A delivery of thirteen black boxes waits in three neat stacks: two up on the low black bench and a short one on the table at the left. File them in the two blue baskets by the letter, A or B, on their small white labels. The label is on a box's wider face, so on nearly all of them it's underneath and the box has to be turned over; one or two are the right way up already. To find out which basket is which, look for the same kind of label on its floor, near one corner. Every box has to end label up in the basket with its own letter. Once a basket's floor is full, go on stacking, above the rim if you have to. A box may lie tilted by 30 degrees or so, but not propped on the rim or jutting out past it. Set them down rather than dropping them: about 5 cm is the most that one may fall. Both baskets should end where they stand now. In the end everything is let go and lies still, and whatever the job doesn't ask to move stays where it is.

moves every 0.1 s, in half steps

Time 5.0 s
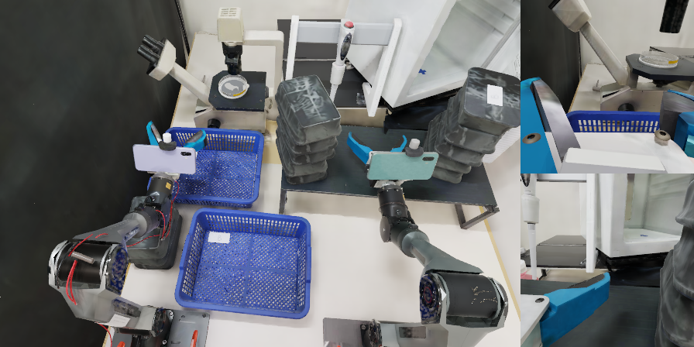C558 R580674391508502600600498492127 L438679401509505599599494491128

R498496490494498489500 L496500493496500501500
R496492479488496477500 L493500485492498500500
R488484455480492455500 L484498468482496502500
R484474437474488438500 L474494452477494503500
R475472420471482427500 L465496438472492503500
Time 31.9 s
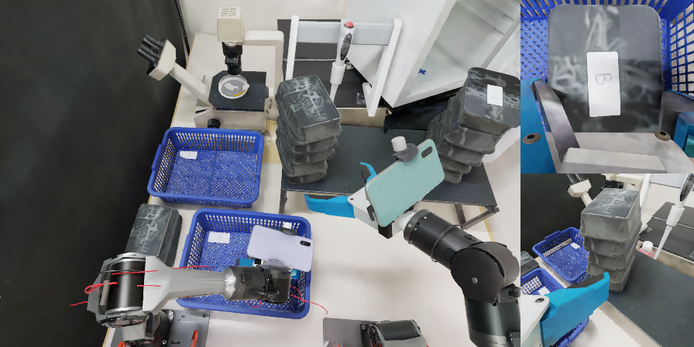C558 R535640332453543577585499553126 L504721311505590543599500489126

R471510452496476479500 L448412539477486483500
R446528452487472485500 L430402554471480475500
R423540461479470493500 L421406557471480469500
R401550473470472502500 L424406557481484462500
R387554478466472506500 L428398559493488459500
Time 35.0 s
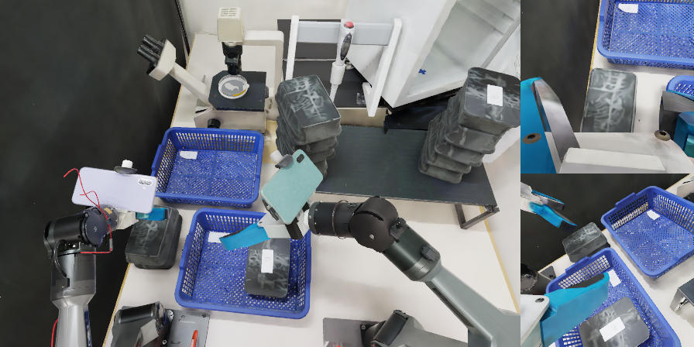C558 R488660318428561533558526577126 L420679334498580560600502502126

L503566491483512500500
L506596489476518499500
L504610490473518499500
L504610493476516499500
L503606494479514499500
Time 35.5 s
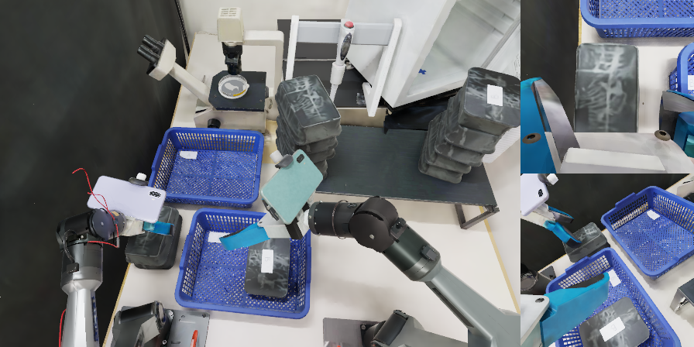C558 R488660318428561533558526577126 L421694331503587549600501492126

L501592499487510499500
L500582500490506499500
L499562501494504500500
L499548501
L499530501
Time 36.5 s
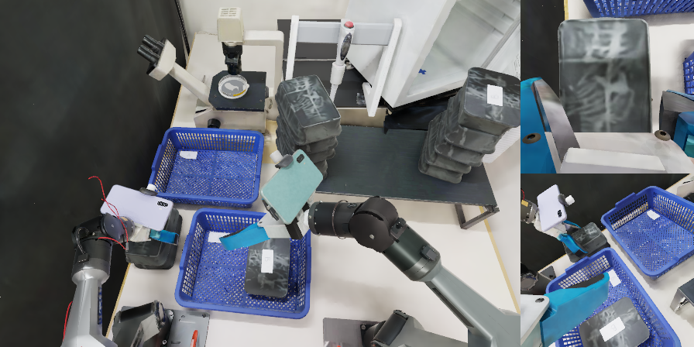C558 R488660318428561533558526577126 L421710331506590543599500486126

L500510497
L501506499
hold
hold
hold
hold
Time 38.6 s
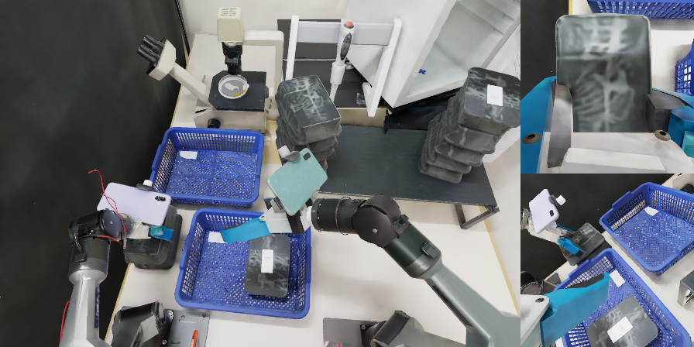C558 R489659320426559533562539569126 L422703329504590543600498496094

R510466535462536539500 L506402486520434486490
R510458538461538543500 L535402507525434469490
R513456538459540544500 L564396526528440454490
R516452541461538546500 L597388544528458443490
R517450542459538547500 L616386553525472438490
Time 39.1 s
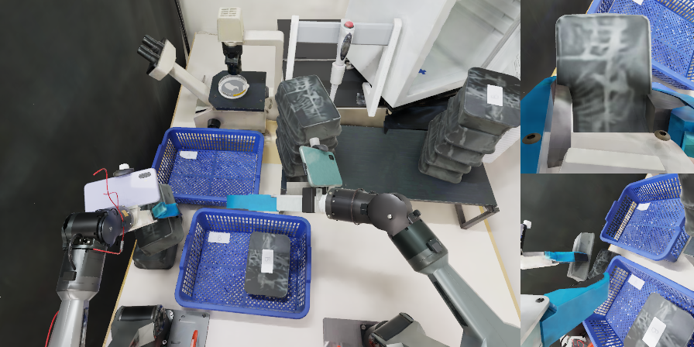C558 R490654327422549538562568539126 L430686332503583555592476532094

R517450542461536548500 L631382552521486433490
R517448539459536550500 L638380551518492431490
R519450541458532551500 L640380545512496428490
R520452539458530551500 L638378540508496426490
R522454538458528551500 L633372533502494421490
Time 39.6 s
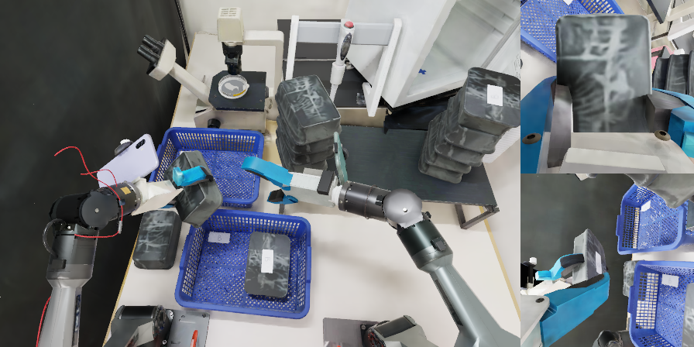C558 R494647336418535545540592501126 L456664342534568565568435533094

R522456535457526553500 L630368527499494418490
R523456537457524553500 L627364521495494417490
R524456538458522554500 L622364521491496418490
R517458534462520550500 L598380520492498431490
R512464528467516546500 L577400516494500443490
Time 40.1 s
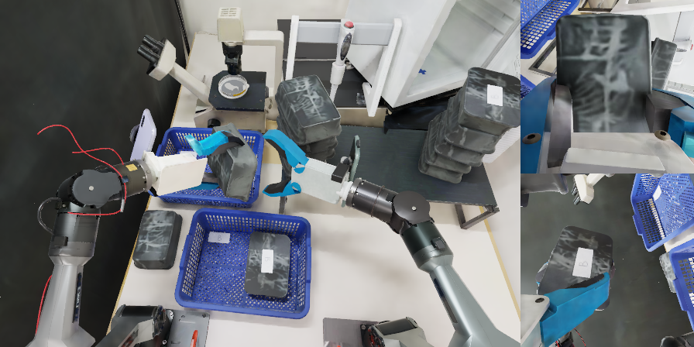C558 R498638344417519552501594467126 L482642348564545562523412540094

R502472518476512533500 L545434511497500466490
R494478511486508520500 L524454504501498482490
R494486506494504511500 L511466503501498490490
R494492500497500506500 L507472501503498491490
R496494496 L504474501504498493490
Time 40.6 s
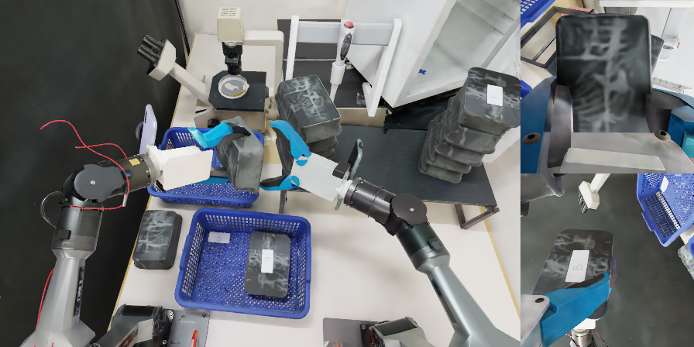C558 R498636347419514556488591460126 L486638349568540561515411542094

R496496496 L504476501503498494490
R496496496 L504478501
R496496496 L503482500
R496496496 L501492499
R497496494
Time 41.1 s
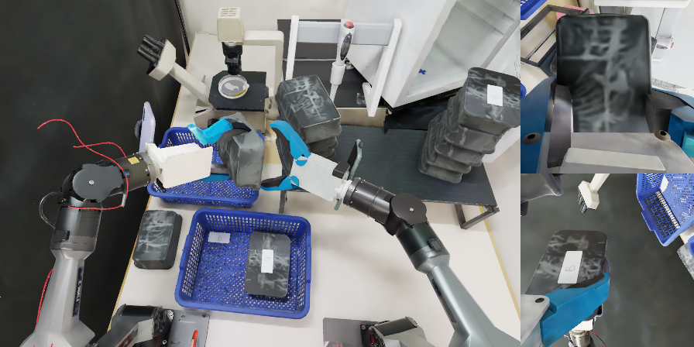C558 R498636347418514556488591459126 L486635349568538562513410541094

R499496496
R499496496
R499496496
R499496496
R500496497
R499498499
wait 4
R494502503499502501500
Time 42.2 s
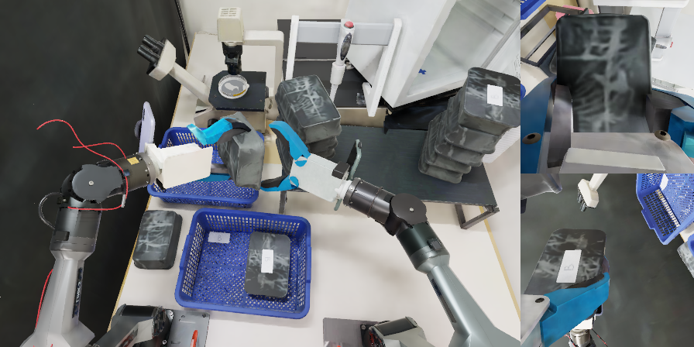C558 R497635346418514555488590459126 L486635349568538563513410541094

R487504504497502500500
R479504504
R473504507496504499500
R473500507
R476498507
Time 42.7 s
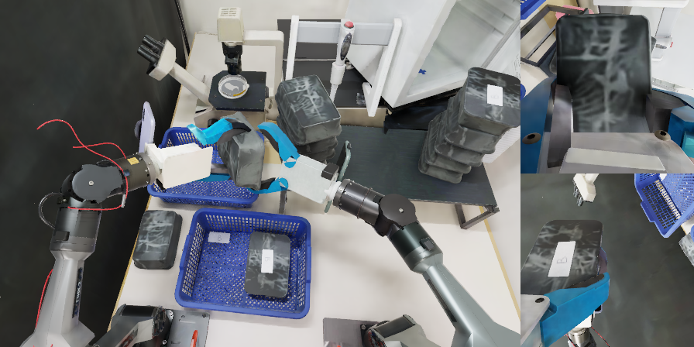C558 R491635345417514554487589457126 L486635349568538563513410541094

R489502509
R499504510
R499506507
R500504506
R500504506
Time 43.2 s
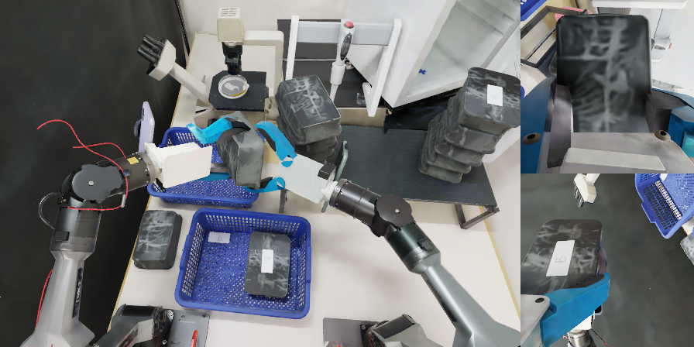C558 R490635345418514555487589457126 L486634349568538563512410541094

R500504506
R499504504
R500504503 L503502497
R500504503
hold
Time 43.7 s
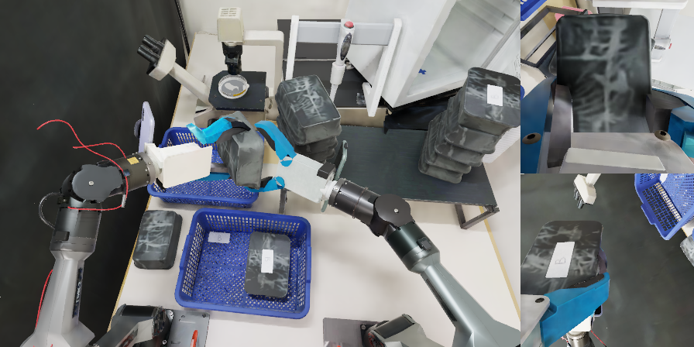C558 R490635346418515556487589457126 L486635349568538563512410541094

R500502500500500500475
R500502500500500500475
R499500496499498501481 L504500496
R499500496499498501482 L504500496
R499500496499498501482 L504500496
R499500496 L503500497
L503500497
L503500497
R497500497 L503500497
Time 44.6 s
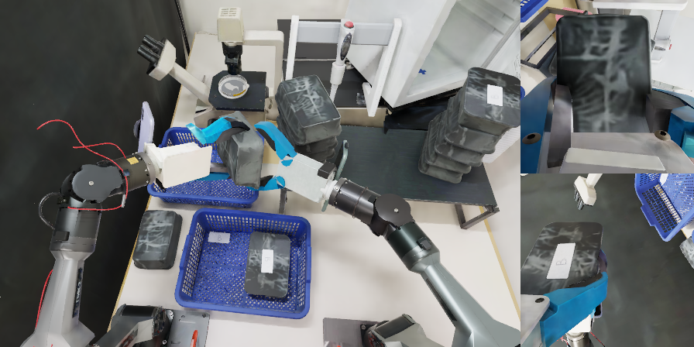C558 R491635346419515556487590457120 L486635350567538563512410541094

hold
hold
L501500499500502500534
L501500499500502500534
L497500503501500501524
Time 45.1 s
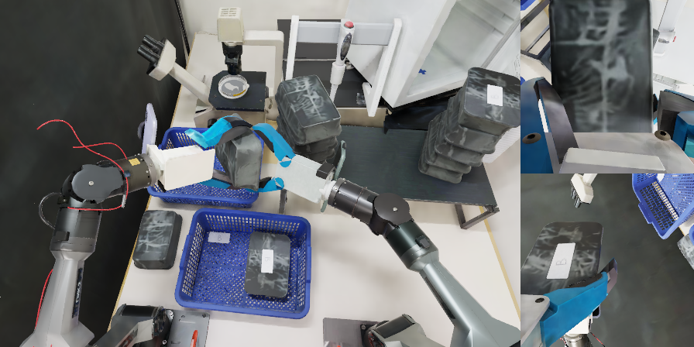C558 R490636346418516555488589456120 L488634347570538560513410542124

R506494503 L486500517504494501505
R506494503 L486500517504494501500
R506494503 L486500517503494503500
R506496503 L489502514501494501500
R506496503 L476498510503494503500
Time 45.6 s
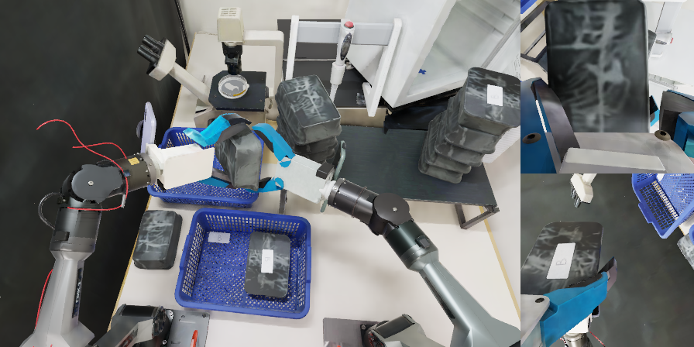C558 R490636346418516554488589456120 L487634348569537562512410541127

R506496503 L460494509503494503500
R510496501510500493490 L425508505514490525500
R514498500520498486490 L401520498523488548500
R513498493542492468490 L394542488529492573500
R510494484563488453490 L392560484531494589500
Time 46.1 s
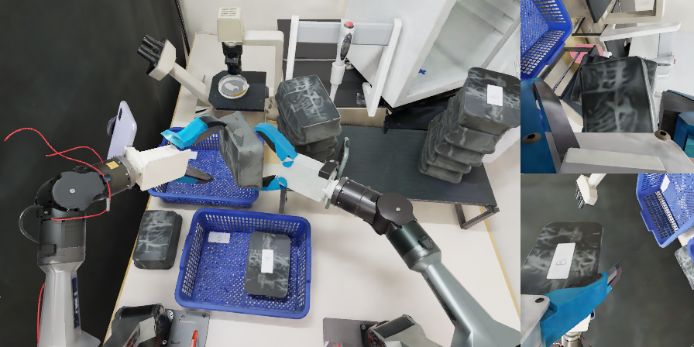C558 R492636346419516556496594467120 L470638350552545572534411531127

R505492480577482441490 L395562487528502597500
R505490480584480437490 L398554495528506600500
R504492487587480434490 L412546512524514602500
R504496493587480434490 L428536525522520600500
R501498499587480434490 L461528537519526597500
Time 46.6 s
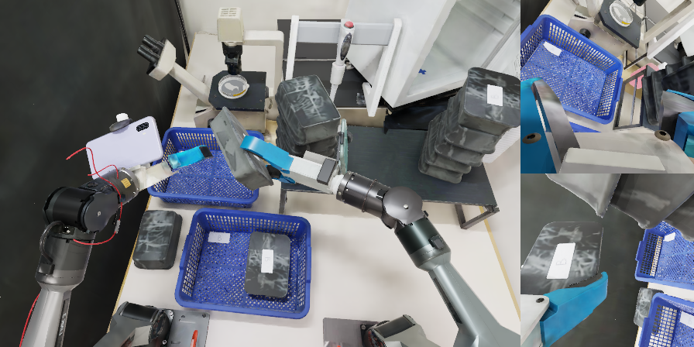C558 R493634343419519555537590524120 L454648350524558578586450511127

R499502501587478434490 L486522545516532595500
R494506506584474434490 L512514542518536593500
R493510510583474436490 L523506531521540590500
R490512510581472434490 L514490508528546592500
R492512509581470434490 L500476489533550592500
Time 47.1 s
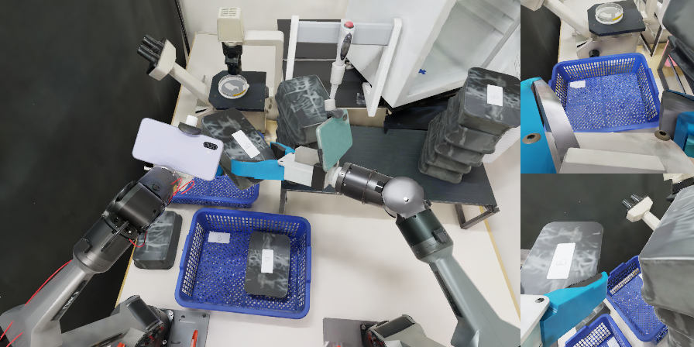C558 R492633344418522552557539573120 L459651356512557581597511478127

R494510509581470431490 L484468473542552592500
R499510507581468431490 L469456464548554589500
R504510510583468430490 L481450465552556582500
R509510511583468430490 L500450466555558579500
R511510514581468428490 L552450467552554562500
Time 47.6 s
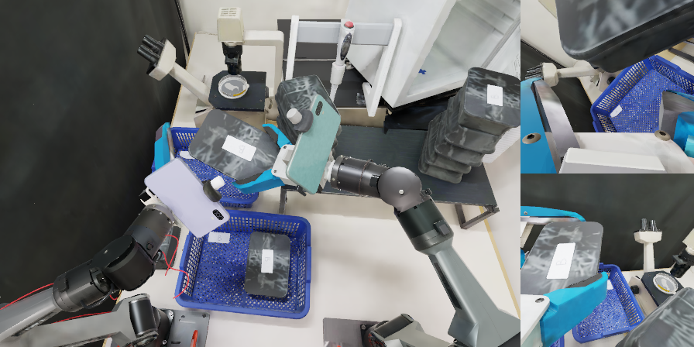C558 R492633344418531548539469587120 L460643348524537590559568456127

R513510518581468428490 L592450467549552548500
R514510520580468427490 L621448462543544528500
R516508521580468427490 L635452456536540518500
R516504521577466430490 L610468471526530511500
R514500520576466431490 L582482485517520505500
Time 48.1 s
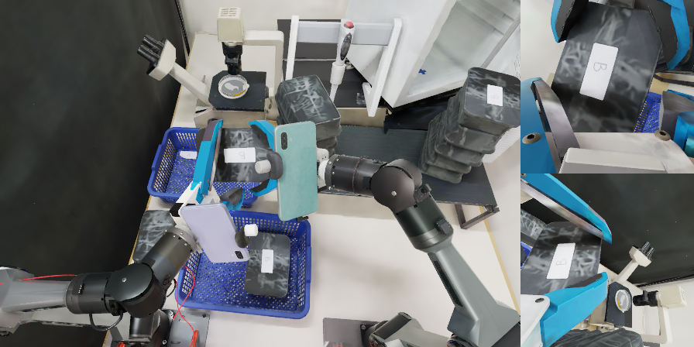C558 R494634345423543548493421561120 L484635340547522585534585459127

R511496508560474444490 L545490497511510503500
R510492501546482459490 L520494500509504503500
R507492504527490476490 L501496504507500504500
R509490508518496487490 L497496506506498503500
R507486510513498493490 L499496504506498503500
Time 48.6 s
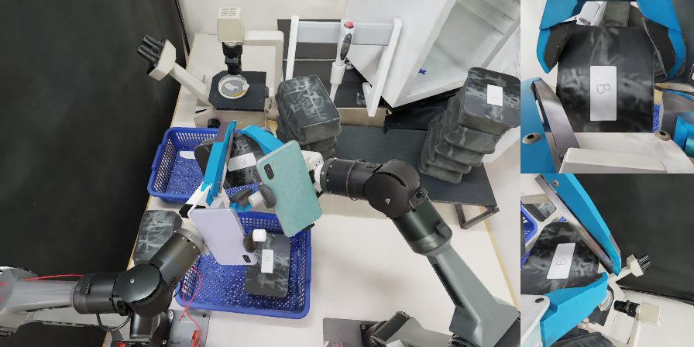C558 R494634344427549548470414542120 L489635339551521584533585459127

R507488513511500494490 L497496506506498503500
R507488513510500496490 L499496504506498503500
R507488513510500496490
R506490511508500497490
R503494508
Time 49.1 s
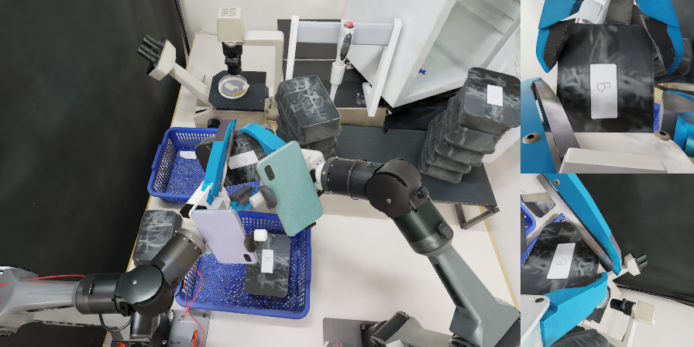C558 R494633345428548549469413539120 L489634340550519585532587462127

R500496506 L496502501
R499496504 L496502501
R500496503
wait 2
R500496497
R501494490
R501492482499500501490
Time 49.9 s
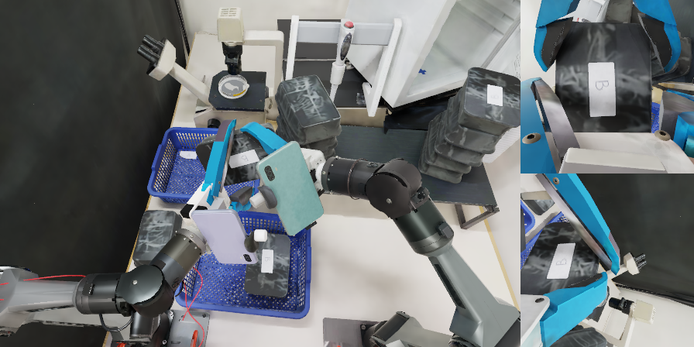C558 R495633345428548550468413538120 L489634340550519585532587462127

R503490475
R503488472
R504490476
R505494477496500499490
R504496476
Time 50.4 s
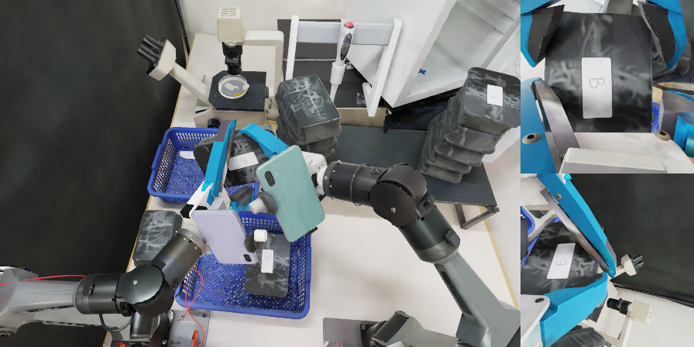C558 R494630341428547550468413537120 L489634340550519585532587462127

R503498475
R504500476
R505502483
R507502487
R507502490
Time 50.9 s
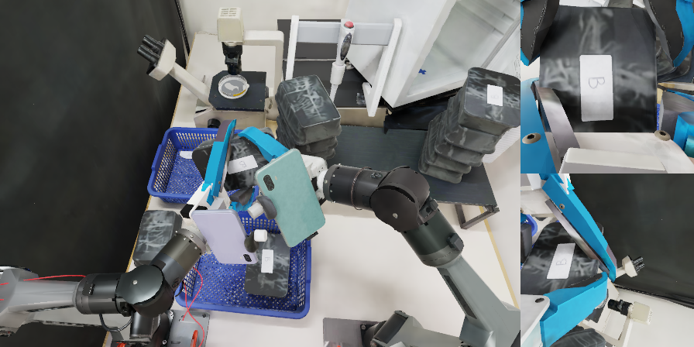C558 R494629339428548550468413538120 L489634340550519585532587462127

R506504491
R506504491
R506502491
R504502493
R501502496
hold
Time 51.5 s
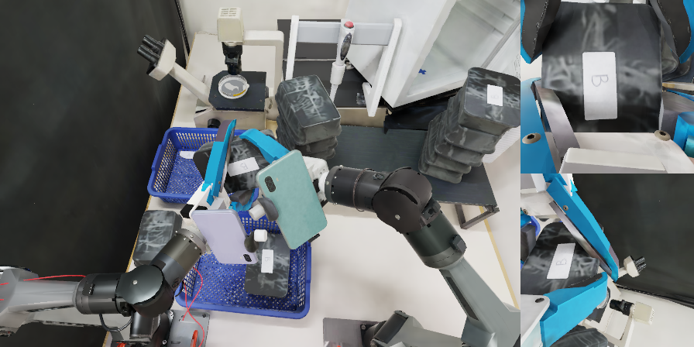C558 R495630338428549549468414539120 L489634340550519585532587462127

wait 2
R501500499
R501500496500498500490
R501502496
R500502494
R499504496
R497506497
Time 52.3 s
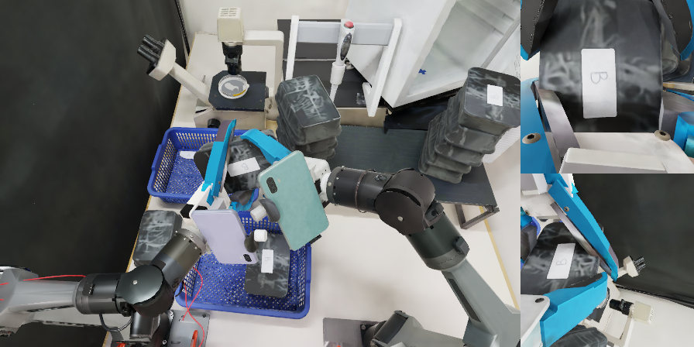C558 R495629337428549549468413538120 L489634340550519585532587462127

R497506497
R497506497
R497506497
R497506497
R500504500
hold
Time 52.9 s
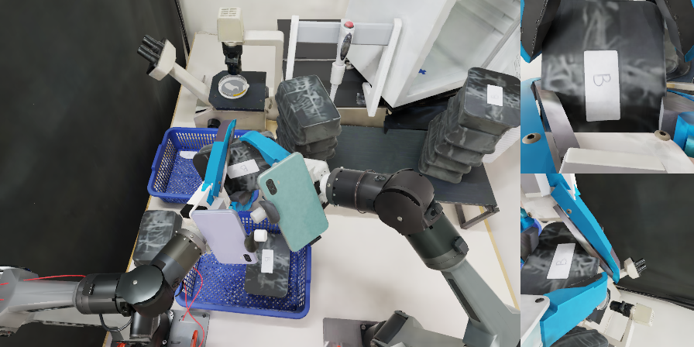C558 R495630337427549548467414538120 L489634340550519585532587462127

hold
hold
hold
L500500500499500501475
L500500500500500500475
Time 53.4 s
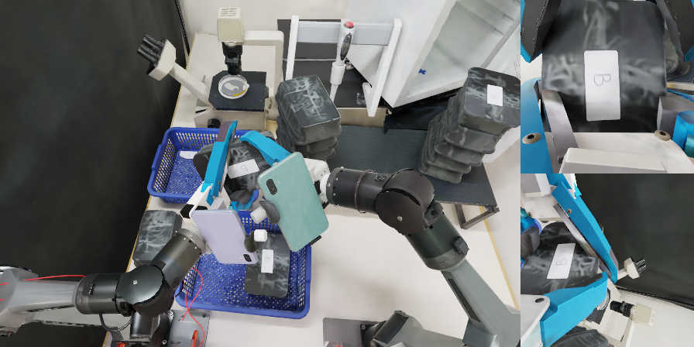C558 R495630337427549548467414538120 L489634340550519585532587462122

L501498499500500500481
L501500499500500500481
L500498500500500500481
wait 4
R500500500501498499514
R500500500501498499508
R500500500501500499506
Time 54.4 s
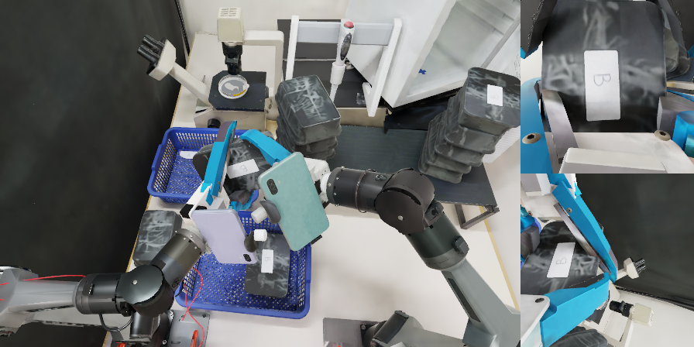C558 R495630337427549548467413538125 L488635340549519585532587462122

hold
hold
hold
R500496489
R501492476499500501500
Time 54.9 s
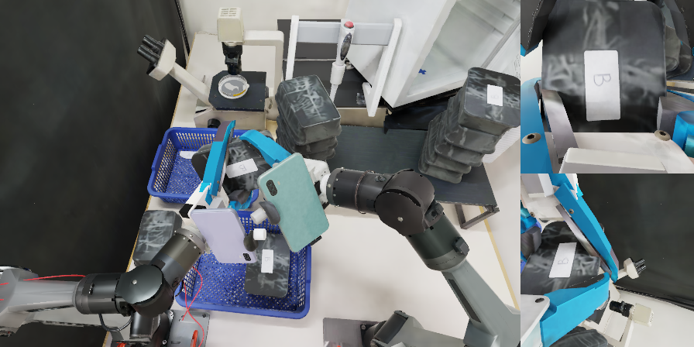C558 R495629336427549549467413538126 L488635340549519585532587462122

R522490466486510509500 L500512492490500496490
R546490461475522517500 L497524483482498490490
R563506473459534527500 L490568476457490478490
R571522488451542536500 L483606475436482468490
R571536502447548540500 L476636471422470460490
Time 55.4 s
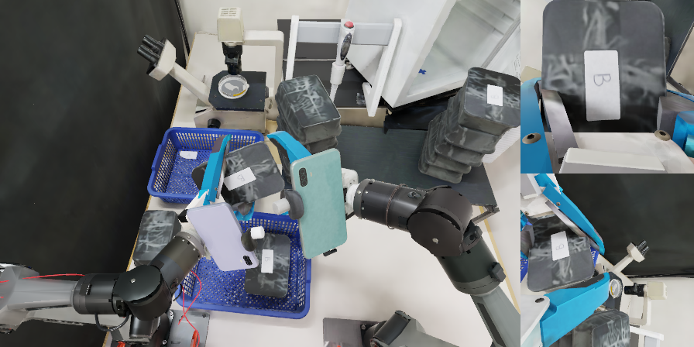C558 R506627332430546554492419558126 L486645337548533581544571445122

R564540504445548544500 L477648463418464458490
R561532504447550549500 L477650458418458458490
R561526506450552551500 L474652452418452461490
R559524505454554553500 L475652445420448464490
R561524504455556554500 L480650441420444467490
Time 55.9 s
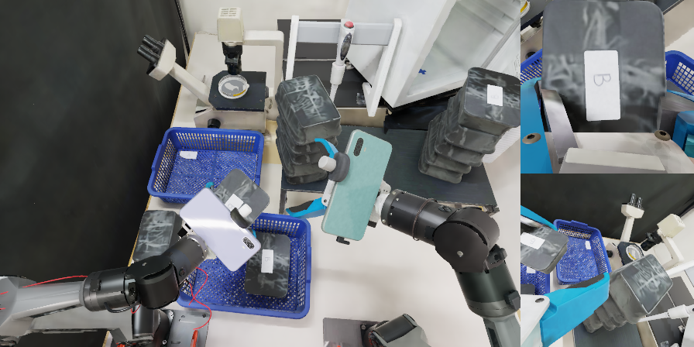C558 R520633333438544565541448575126 L481674328536564568577520440121

R562526505457556556500 L480648435423438470490
R562526505457556556500 L478648434426434472490
R557524505462552553500 L475650434433434477490
R550524504467550551500 L471652435439434479490
R537522502474538541500 L478636454457452486490
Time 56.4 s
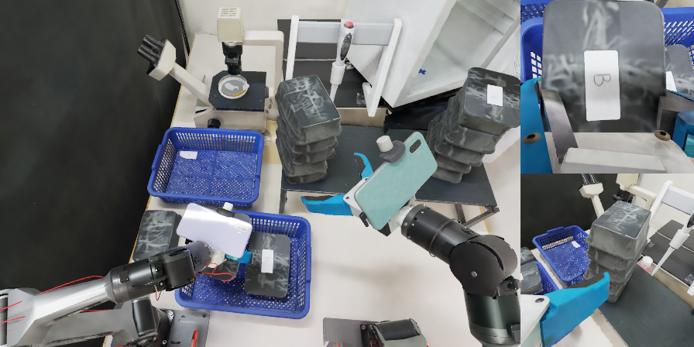C558 R534638333450542576579486559126 L474703317522586547597487478121

R525518503479530533500 L484618470473470490490
R511510503486516520500 L496582484487486493490
R501506501492508511500 L500554489494494494490
R501506501494504506500 L503528491497496494490
R499506501 L501514496
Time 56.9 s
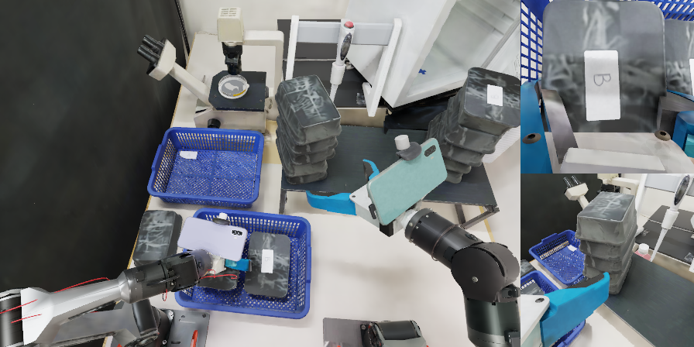C558 R536639333454542578586498552126 L473717314521589542598483487121

R499506501 L500508497
R497506500 L499508496
R497506500 L499508496
R497506500 L499508496
R500504500 L497506497
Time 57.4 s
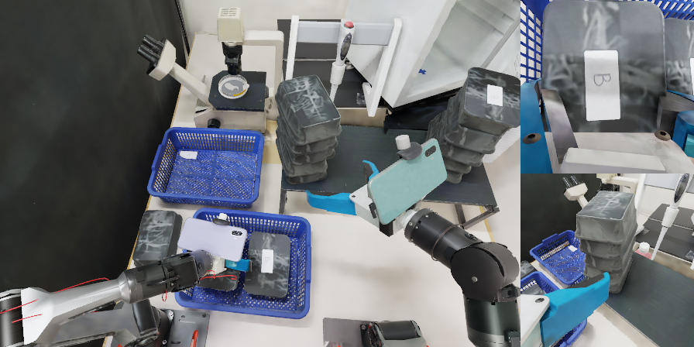C558 R536639333454542578586499551126 L473717314521589542598483488121

L499504499
hold
hold
L499500499499500501514
L499500499499500501507
